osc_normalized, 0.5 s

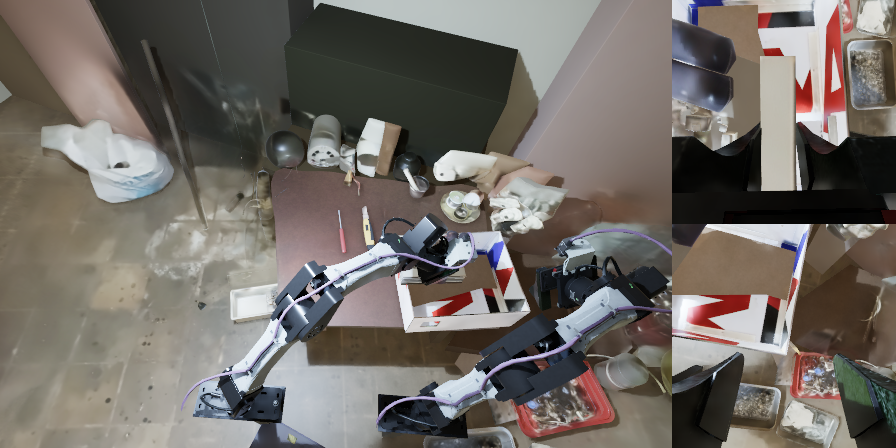R 288 -509 286, 73 15 -67, 31 -94 13, 83. L 332 -273 205, 6 -78 -62, -100 -9 2, 28. Camera -98 7 1093, 54 1 -84, 7 -100 3

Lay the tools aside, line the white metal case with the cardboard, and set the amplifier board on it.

[0.000, 0.000, 0.000, 0.000, 0.000, 0.000, -0.93, -0.082, -0.297, -0.177, 0.037, 0.015, -0.005, 1.00]
